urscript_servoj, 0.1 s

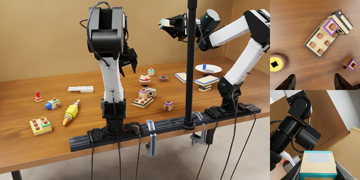R joints 15 65 31 70 -68 -22, 200 -30 367, 4 97 22, 56 -20 80, 31. L joints -20 68 58 -62 12 -18, 216 128 170, 22 -31 -92, -13 -95 29, 46. Camera -722 420 517, 87 -30 -40, -33 -95 -1
servoj([0.2635, 1.1271, 0.5467, 1.2233, -1.1871, -0.3828]) # right
rq_move(172) # right
servoj([-0.3480, 1.1793, 1.0148, -1.0753, 0.2035, -0.3106]) # left
rq_move(133) # left

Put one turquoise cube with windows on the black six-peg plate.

servoj([0.2424, 1.1409, 0.5941, 1.2375, -1.2097, -0.5562]) # right
rq_move(255) # right
servoj([-0.3167, 1.1803, 1.1407, -1.1265, 0.4032, -0.1294]) # left
rq_move(134) # left
